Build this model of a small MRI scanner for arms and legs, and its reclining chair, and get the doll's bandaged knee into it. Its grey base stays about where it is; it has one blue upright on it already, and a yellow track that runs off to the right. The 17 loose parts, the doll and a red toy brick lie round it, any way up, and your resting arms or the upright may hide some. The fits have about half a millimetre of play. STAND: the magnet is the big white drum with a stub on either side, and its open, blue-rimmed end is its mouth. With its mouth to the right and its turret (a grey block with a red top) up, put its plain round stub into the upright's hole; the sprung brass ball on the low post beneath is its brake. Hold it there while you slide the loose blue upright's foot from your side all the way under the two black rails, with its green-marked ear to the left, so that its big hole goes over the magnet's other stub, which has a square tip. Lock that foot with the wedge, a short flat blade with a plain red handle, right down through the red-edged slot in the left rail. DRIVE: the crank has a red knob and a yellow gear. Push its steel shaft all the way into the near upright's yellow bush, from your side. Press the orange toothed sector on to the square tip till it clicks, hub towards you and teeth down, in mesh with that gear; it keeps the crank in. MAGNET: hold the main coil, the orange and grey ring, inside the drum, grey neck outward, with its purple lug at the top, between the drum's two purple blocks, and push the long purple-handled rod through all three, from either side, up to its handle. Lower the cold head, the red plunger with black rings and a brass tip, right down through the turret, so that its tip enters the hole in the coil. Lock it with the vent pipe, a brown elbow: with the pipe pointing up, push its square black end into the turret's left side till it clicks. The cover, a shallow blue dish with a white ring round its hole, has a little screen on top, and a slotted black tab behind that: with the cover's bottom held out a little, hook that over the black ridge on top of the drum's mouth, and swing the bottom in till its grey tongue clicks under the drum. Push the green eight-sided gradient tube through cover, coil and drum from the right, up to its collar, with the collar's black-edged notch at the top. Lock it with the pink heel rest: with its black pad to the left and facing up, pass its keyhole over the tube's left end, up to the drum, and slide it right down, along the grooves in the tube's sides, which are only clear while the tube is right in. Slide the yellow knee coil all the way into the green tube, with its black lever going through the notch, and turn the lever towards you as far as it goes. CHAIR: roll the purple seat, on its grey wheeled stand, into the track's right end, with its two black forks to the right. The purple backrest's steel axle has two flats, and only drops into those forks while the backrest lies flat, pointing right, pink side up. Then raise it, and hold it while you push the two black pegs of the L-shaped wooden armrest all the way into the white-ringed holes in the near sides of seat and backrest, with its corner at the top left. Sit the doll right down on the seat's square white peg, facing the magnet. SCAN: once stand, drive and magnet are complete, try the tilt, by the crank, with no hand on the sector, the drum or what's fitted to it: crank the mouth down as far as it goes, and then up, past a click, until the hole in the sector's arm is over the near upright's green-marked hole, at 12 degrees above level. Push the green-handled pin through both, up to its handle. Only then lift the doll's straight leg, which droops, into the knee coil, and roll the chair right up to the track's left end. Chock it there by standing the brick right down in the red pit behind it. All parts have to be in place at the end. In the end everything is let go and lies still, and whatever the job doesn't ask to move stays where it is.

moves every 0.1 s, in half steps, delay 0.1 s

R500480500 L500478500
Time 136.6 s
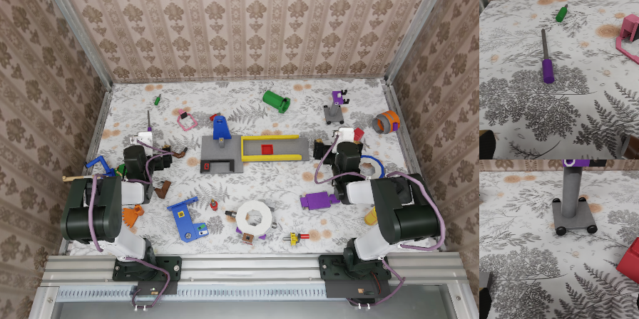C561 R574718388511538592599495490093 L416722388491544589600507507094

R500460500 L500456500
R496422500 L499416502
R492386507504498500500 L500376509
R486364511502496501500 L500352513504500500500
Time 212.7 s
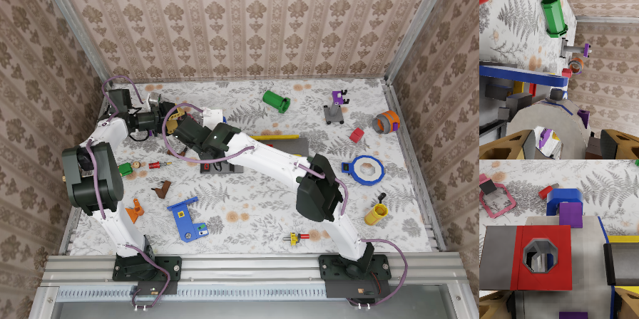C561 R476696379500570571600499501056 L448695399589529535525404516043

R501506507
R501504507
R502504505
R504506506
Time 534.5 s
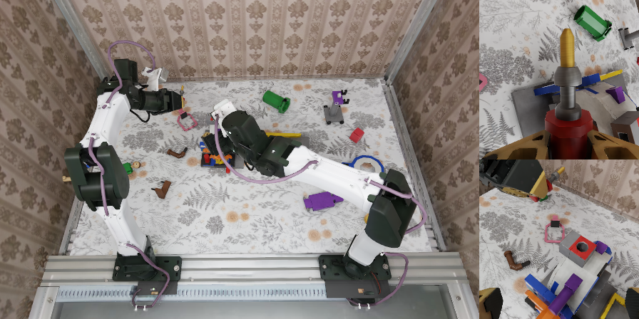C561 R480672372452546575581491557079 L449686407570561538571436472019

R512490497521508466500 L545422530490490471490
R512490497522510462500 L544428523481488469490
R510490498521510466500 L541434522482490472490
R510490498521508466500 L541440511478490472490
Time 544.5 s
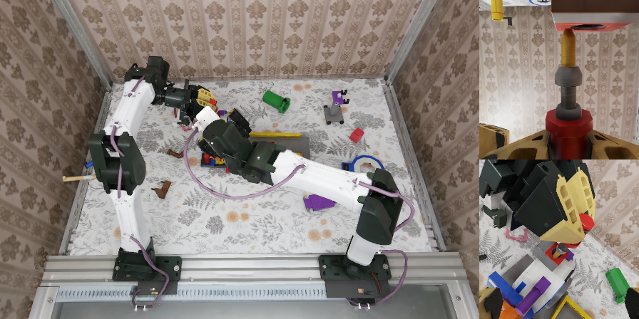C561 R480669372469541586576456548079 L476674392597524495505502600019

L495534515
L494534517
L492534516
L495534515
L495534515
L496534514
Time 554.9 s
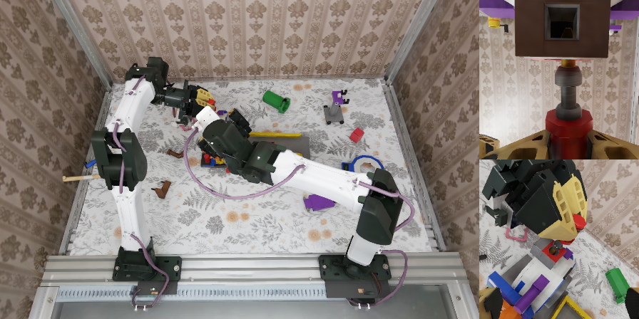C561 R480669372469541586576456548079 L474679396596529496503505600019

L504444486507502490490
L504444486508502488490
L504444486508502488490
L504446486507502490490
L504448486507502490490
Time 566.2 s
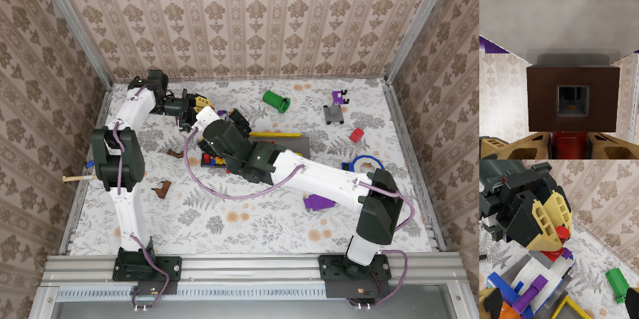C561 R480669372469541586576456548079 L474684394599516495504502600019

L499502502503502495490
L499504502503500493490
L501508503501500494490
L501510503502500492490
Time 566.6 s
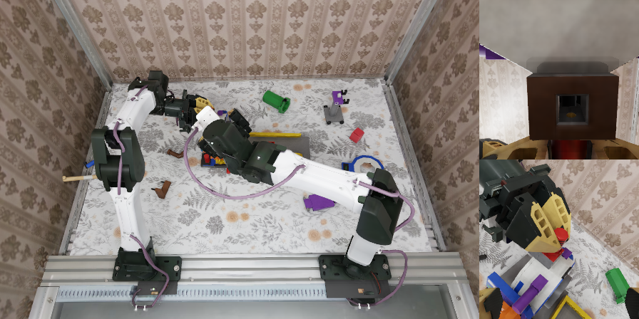C561 R480669372469541586576456548079 L474685394599516495505501600019

L498504504
L498504504
L499504502
L499504502
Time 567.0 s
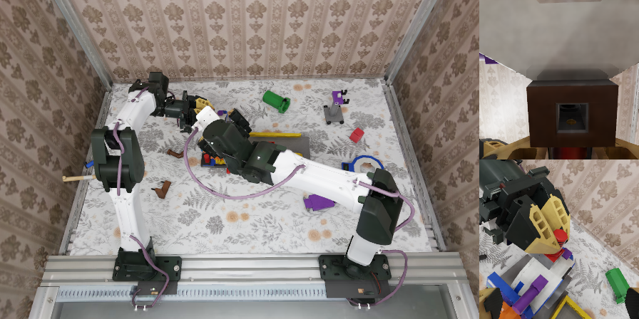C561 R480669372469541586576456548079 L474685394599514496504500600019

L499504502
L499504502
L501504503
L501504503
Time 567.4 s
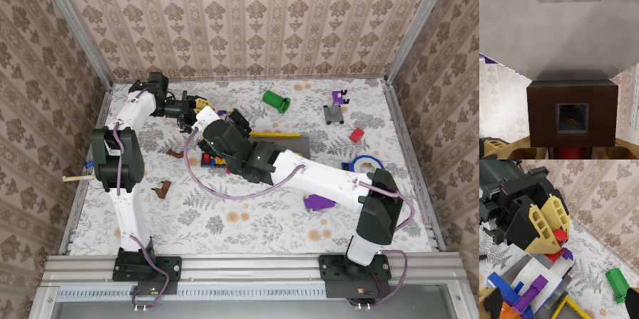C561 R480669372469541586576456548079 L474685394599513496504500600019

L501504503
L501504503
L501504503
L501504503
L501504503
L499504502500500500522
L499504502500500500522
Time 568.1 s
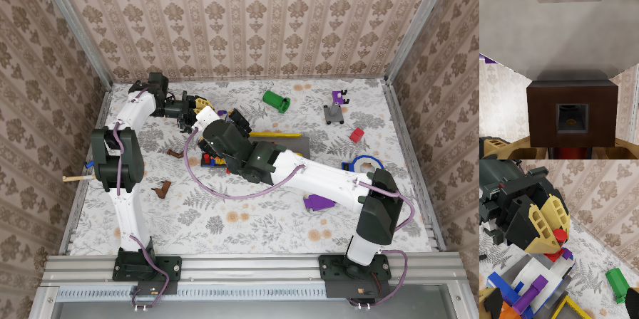C561 R480669372469541586576456548079 L474685394599513496504500600020

L500504500500500500518
L499504502
L497502501
L496500503
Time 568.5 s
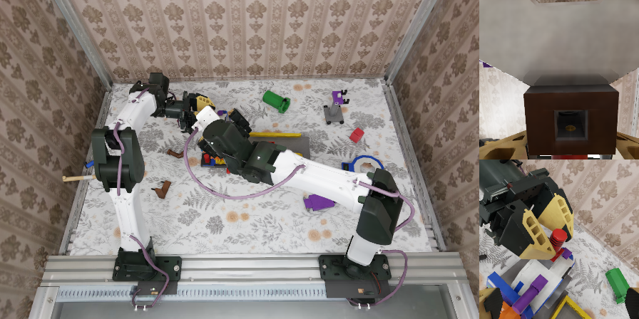C561 R480669372469541586576456548079 L474685394599513495505499600039

L492500503
L488500506
L487500505
L487496505
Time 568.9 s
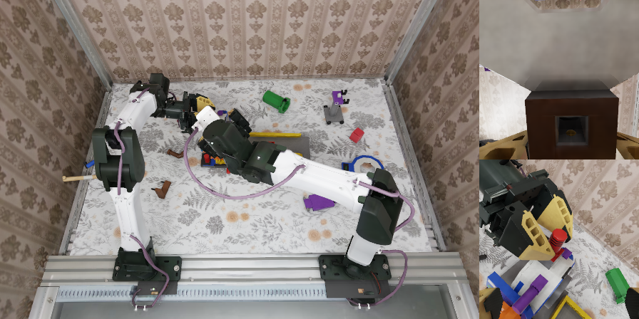C561 R480669372469541586576456548079 L474686394599513495505499600039

L487492500
L484490501
L481490502
L480492504
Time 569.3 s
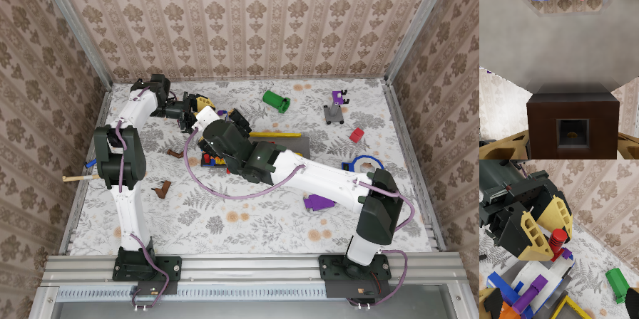C561 R480669372469541586576456548079 L474686394599513494507499600039

L478492505
L478492505
L479492503
L479492501
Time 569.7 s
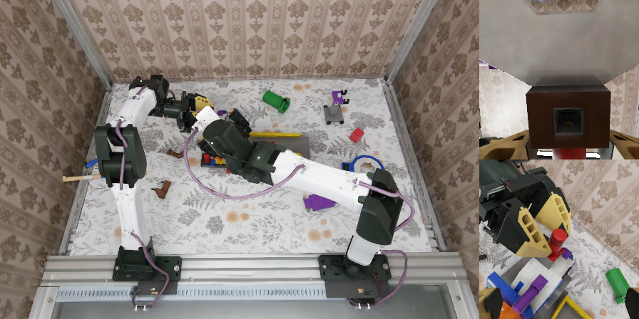C561 R480669372469541586576456548079 L472686394599513494506498600039

L479492501495496502500
L480492504
L478494505
L478494505
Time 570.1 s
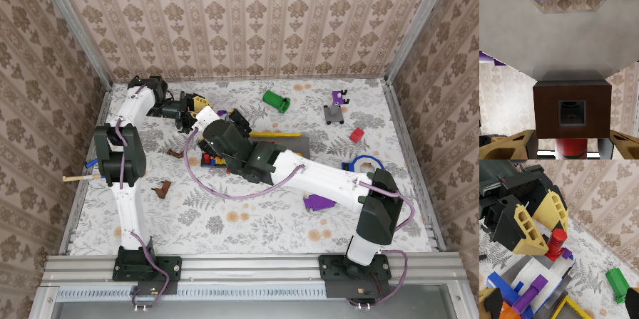C561 R480669372469541586576456548079 L471686394599513494506499600039

L479494503
L479496503
L477494502
L472494502
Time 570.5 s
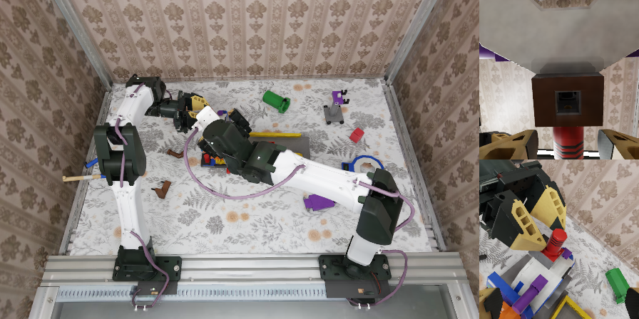C561 R480669372469541586576456548079 L470685394599513494506498600039

L469494501
L468494498495498502500
L469494496492498503500
L474494494492500503500
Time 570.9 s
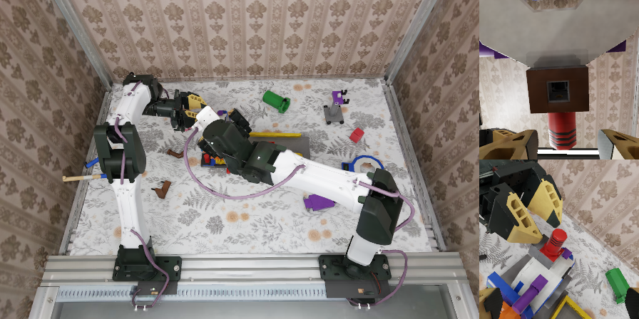C561 R480669372469541586576456548079 L467685395599512496505496600039

L480494495490500502500
L485494495490502502500
L486496493489502504500
L486494493489502504500
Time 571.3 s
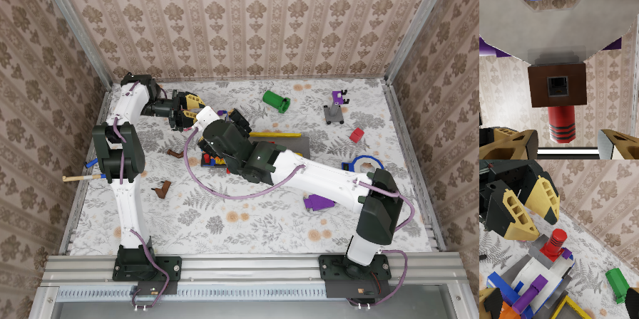C561 R480669372469541586576456548079 L466685395599512496504496600039

L486496493489502504500
L487494494488502503500
L491496491486502502500
L496498489484504501500
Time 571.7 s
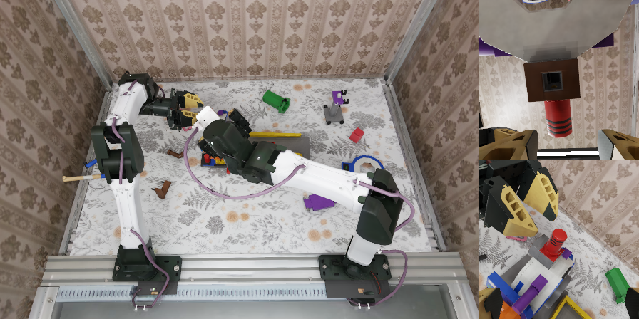C561 R480669372469541586576456548079 L465684396599513498503493600039

L500500487482504500500
L500500487483504499500
L500498487483504499500
L500496487483504499500
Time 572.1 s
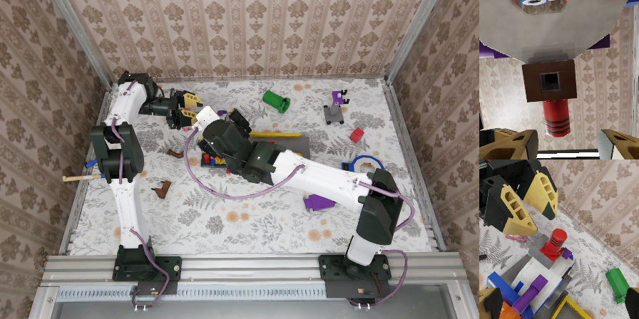C561 R480669372469541586576456548079 L464685397599514498503493600039

L501494485481504498500
L501494485481504498500
L487490490493498501500
L474486494502496501500
L452480499516494503500
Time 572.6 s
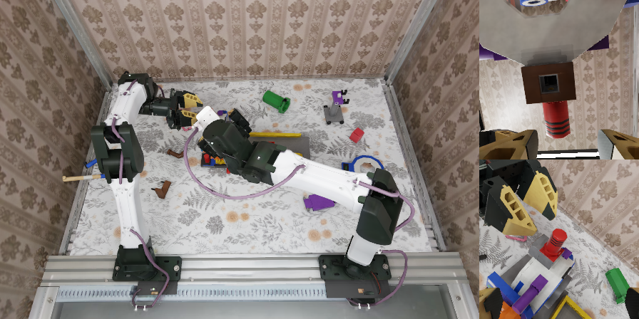C561 R480669372469541586576456548079 L464685397599514498503491600039

L437474503528492507500
L427470501535492510500
L427464496541494511500
L429462491542496513500
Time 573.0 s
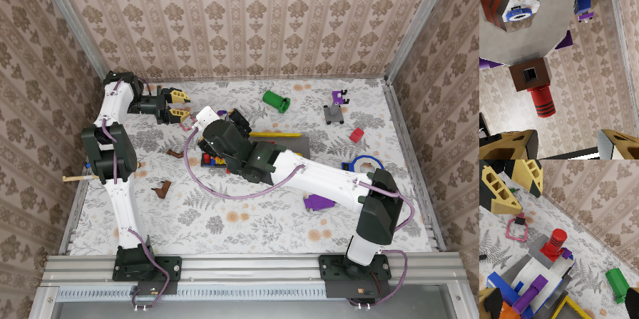C561 R480669372469541586576456548079 L453684401598517507498473596039

L429456486546496515500
L428450484549498519500
L427446481550498521500
L427446476550494526500
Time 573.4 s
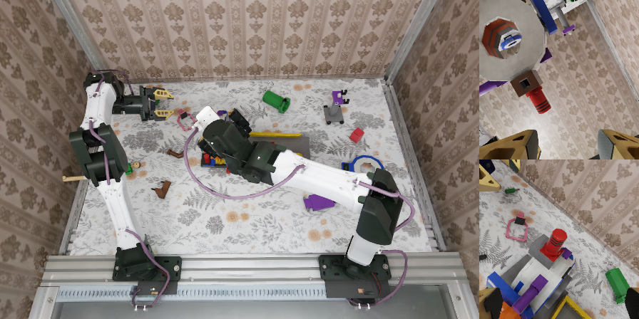C561 R480669372469541586576456548079 L440685403596522517496451587039

L456446472535498519500
L483448470523502513500
L505452471512504508500
L512456470505504504500
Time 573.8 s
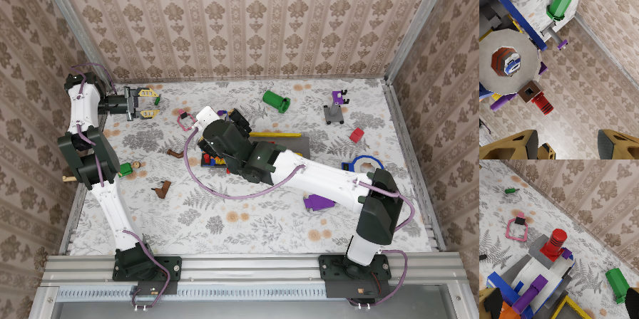C561 R480669372469541586576456548079 L430683404593526525498436577039

L514454471
L514454471
L513456473
L512466475495502497500
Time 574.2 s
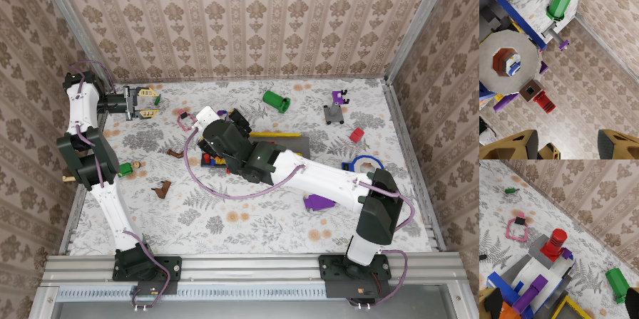C561 R480669372469541586576456548079 L430681403593528525500432574039

L511484481489500495500
L510500485485500495500
L508506488483500494500
L508508488483500494500
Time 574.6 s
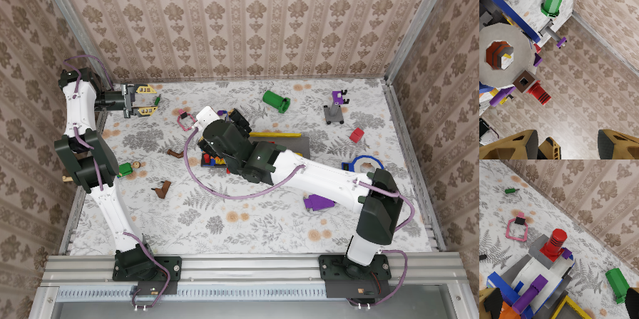C561 R480669372469541586576456548079 L431677402592528526501429571039

L506508487483500494500
L503506488483500494500
L503506488483500494500
L503506488483500494500
L503506488483500494500
L503506488483500494500
L503506488485500495500
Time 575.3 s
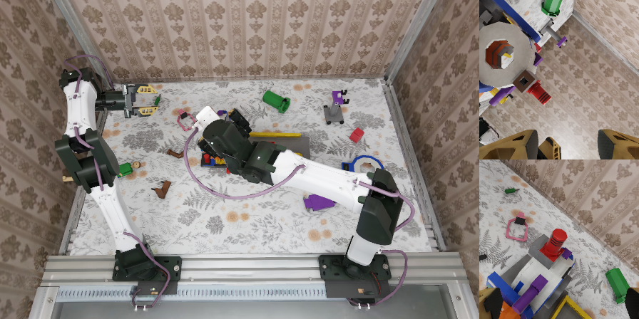C561 R480669372469541586576456548079 L431677402592528526501430571039

L503506488485500495500
L503506488485500495500
L503506488485500495500
L503520484479500501500
L502534481475502510500
L500556476467502522500
L499570473465504532500
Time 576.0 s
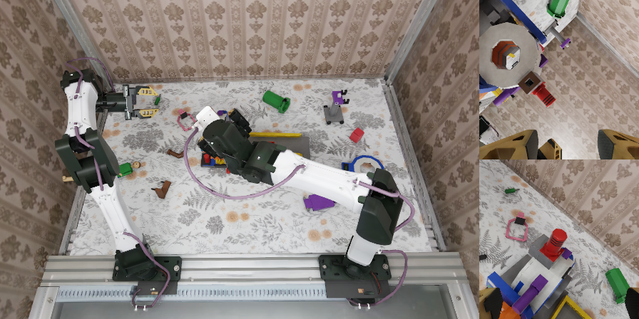C561 R480669372469541586576456548079 L431679401592531524503433574039

L499584471461506539500
L496588471462506546500
L493590472463506549500
L489596472464506552500
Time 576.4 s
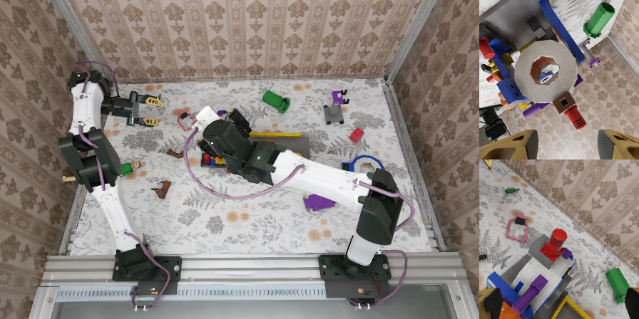C561 R480669372469541586576456548079 L432690397586549515515448584039

L484596477469506552500
L480598482471506552500
L477600487472506553500
L477600493475506552500
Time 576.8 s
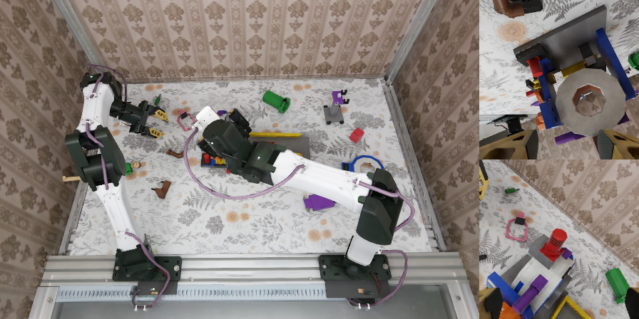C561 R480669372469541586576456548079 L433702392574568500528470591039

L476584500482504542500
L476576504486502538500
L473566509492502536500
L475564510494502532500
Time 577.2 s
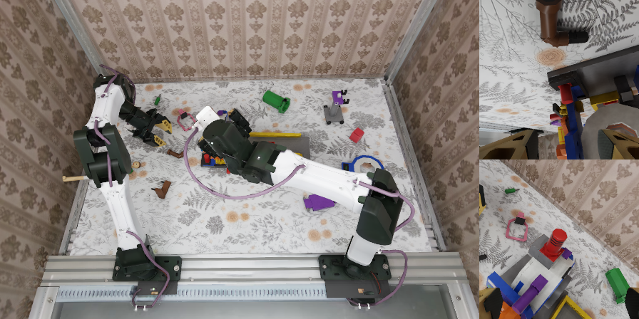C561 R480669372469541586576456548079 L433711388561578487535488593039

L480560515497504530500
L480548519500502522500
L481544522503502521500
L481542522504502520500
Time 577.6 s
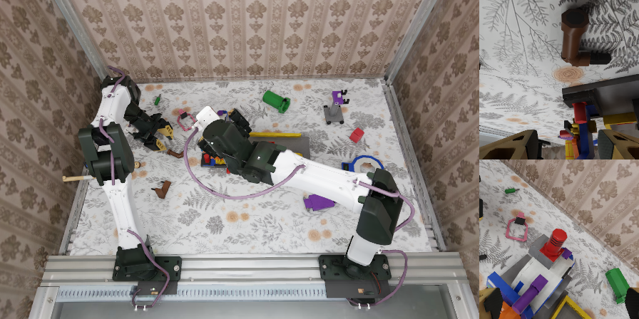C561 R480669372469541586576456548079 L432716386553582480538498593039

L483542523504502520500
L483544521504502520500
L483544523503502521500
L483540523505502518500
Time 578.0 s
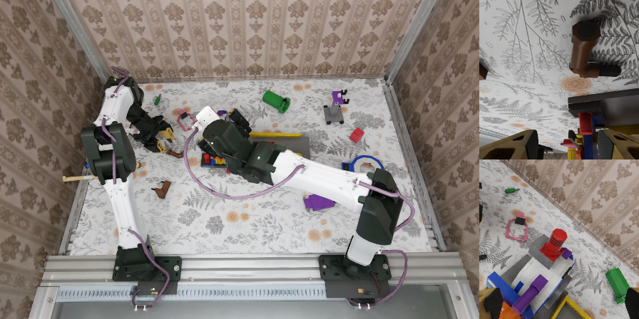C561 R480669372469541586576456548079 L432718386549584477538503592039

L484536525508502515500
L484528528509502513500
L484526528512502512500
L486524529513502510500
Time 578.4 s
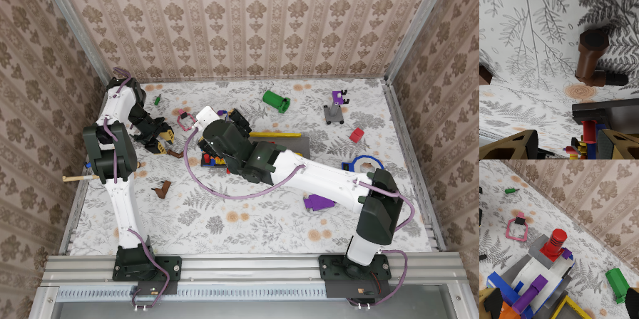C561 R480669372469541586576456548079 L431720385546585475539507592039

L486524529513502510500
L488522530512500508500
L490520531513500506500
L494516532514500504500
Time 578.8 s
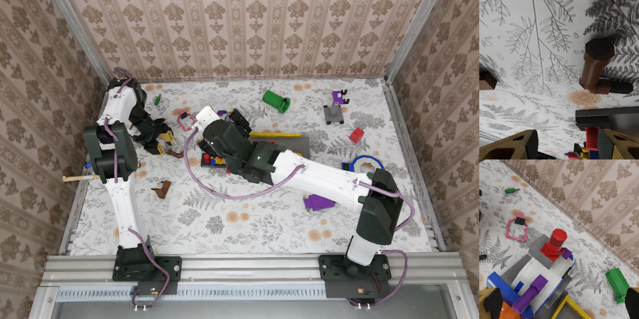C561 R480669372469541586576456548079 L430722384543586472539510592039

L495508533516500503500
L497504530515500501500
L500500524513500500500
L499498517509500500500
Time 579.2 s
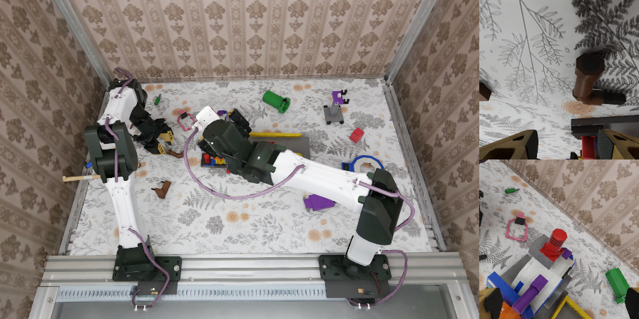C561 R480669372469541586576456548079 L430723387542587475539507592039

L499496511507500499500
L501496507
L501494503
L502494501
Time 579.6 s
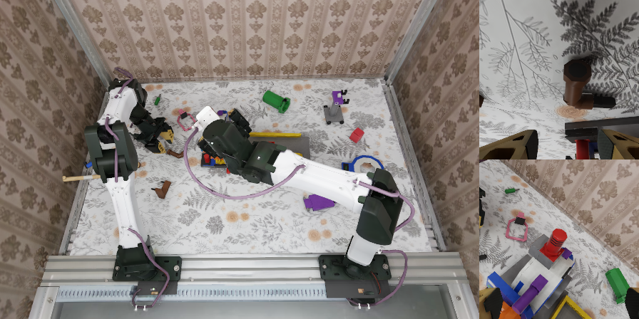C561 R480669372469541586576456548079 L429724388542588478539504592039

L501494498
L501494498
L501494498
L501494498
L501494498
L501494498
L501494498
L504502502503504499500
L506508507505508498500
L509516509507510499500
L512524508508510497500
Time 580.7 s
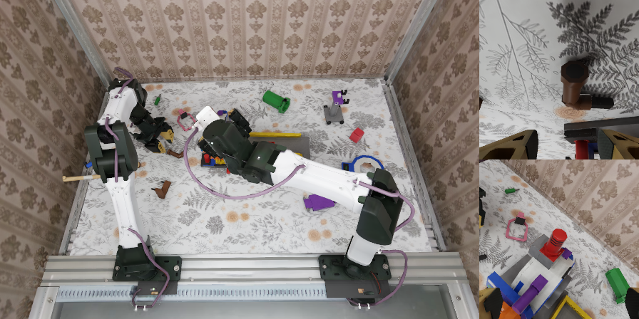C561 R480669372469541586576456548079 L429724389542588479540503592039

L517534501505508498500
L520540494503506499500
L515530496
L515522501
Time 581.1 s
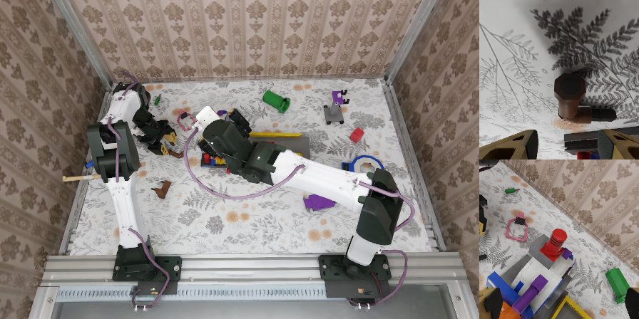C561 R480669372469541586576456548079 L431729389541589479543502590039

L513518502
L512518497
L512512497
L512508499
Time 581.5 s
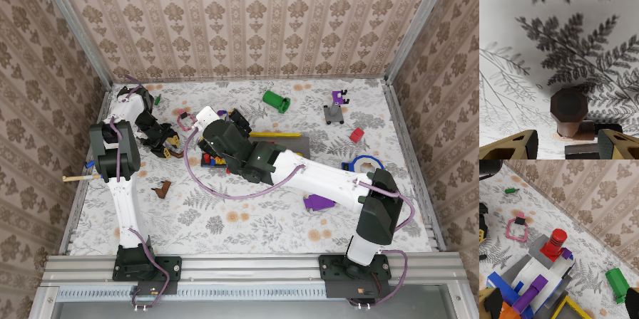C561 R480669372469541586576456548079 L433733388541589479544501590039

L512510499
L512510497
L512508497
L512502499
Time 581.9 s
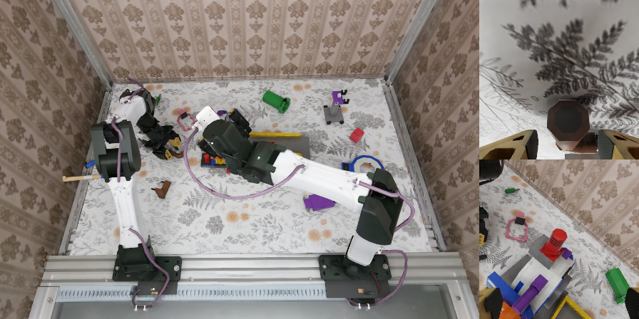C561 R480669372469541586576456548079 L433735388541589479544501590039

L509498500
L507496499
L505494498
L506494496
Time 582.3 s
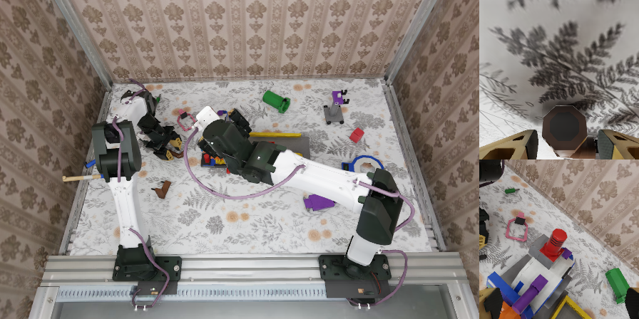C561 R480669372469541586576456548079 L434736388541589480544500590039

L506494496
L505492498
L504492500
L504492502
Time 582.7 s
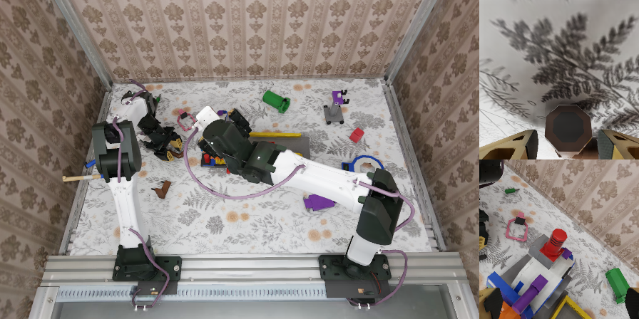C561 R480669372469541586576456548079 L434735388541589480544500590039

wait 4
L496504500
L493506501
L493506501
L493506501
L494506499498500499461
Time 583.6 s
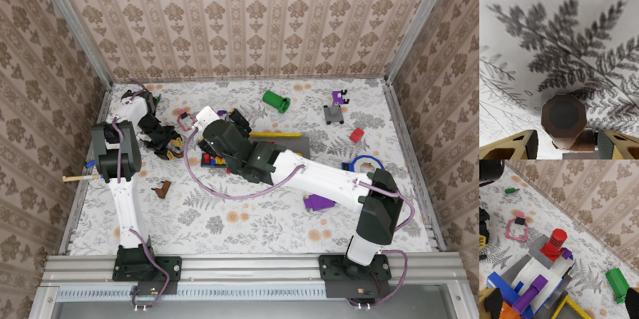C561 R480669372469541586576456548079 L435735388541589480544500590039

L494506499498500499461
L496506500498500499484
L498506499498500499487
L498506499498500499487
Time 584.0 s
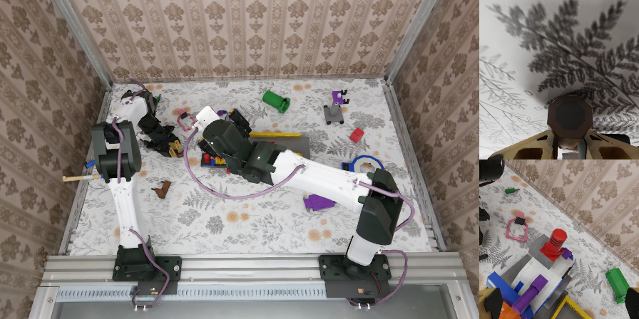C561 R480669372469541586576456548079 L435735388542589480544499590014

L498506499498500499487
L498506499
L498506499
L498506499
L498506499
L498506499
L498506499
L498506499
L498506499
L498504499
L498504499
L498504499
L498504499
L498504499
R505502509493496506500 L498478499
R507506519486492511500 L498450499
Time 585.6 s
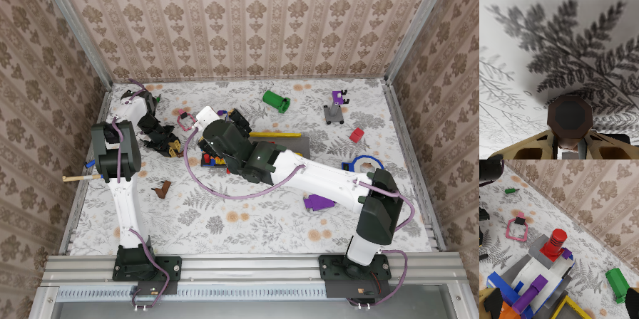C561 R480669372469541586576456548079 L435735388542588480543499590014

R509510527477484520500 L504442500510508507490
R511512532470480526500 L511438496521514512490
R509512528465474532500 L512438493531520519490
R503512521461468535500 L513426500544526523490
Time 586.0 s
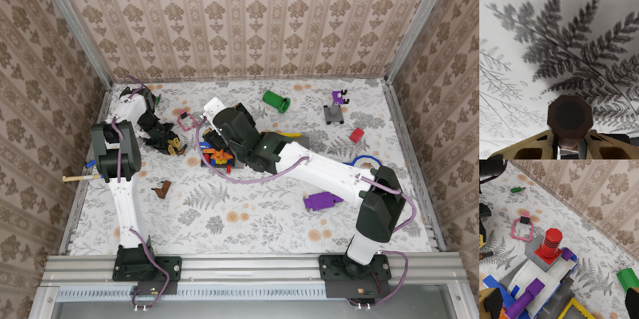C561 R482672378463546581577467555079 L435732388541589481545499589014

R499510517460466537500 L515418514556530527490
R496508514460464537500 L514420522561530529490
R492506512458462538500 L509426524561528529490
R487508514458462538500 L507430528561528529490
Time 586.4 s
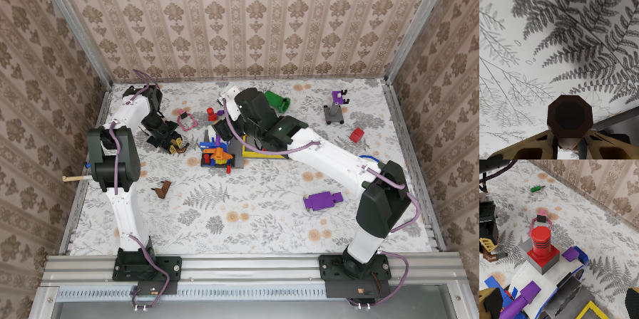C561 R486674385447552567574489566079 L438725387530595493557488581014

R483510516458462538500 L505430531564528528490
R482524516456462537500 L506426534566528529490
R484530515454460536500 L506422534566526529490
R486524515454460536500 L509418537569526528490
